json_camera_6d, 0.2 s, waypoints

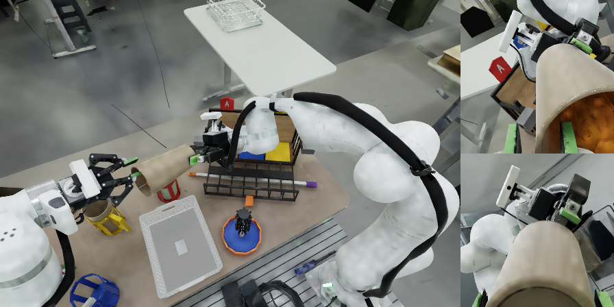R -135 17 716, -68 25 -69, -72 -11 68, 70. L -238 34 644, 70 -36 62, 50 86 -6, 30. Camera 943, 0 -60 -80
{"right": {"position": [-0.135, 0.017, 0.716], "rotation": [-0.092, -0.962, -0.255, -0.725, -0.111, 0.680], "gripper": 0.070}, "left": {"position": [-0.238, 0.034, 0.644], "rotation": [0.509, -0.351, -0.786, 0.500, 0.864, -0.063], "gripper": 0.030}}

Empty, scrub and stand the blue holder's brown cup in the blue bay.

{"right": {"position": [-0.134, 0.017, 0.717], "rotation": [-0.092, -0.963, -0.254, -0.725, -0.110, 0.680], "gripper": 0.030}, "left": {"position": [-0.245, 0.038, 0.637], "rotation": [0.508, -0.352, -0.786, 0.499, 0.864, -0.064], "gripper": 0.030}}
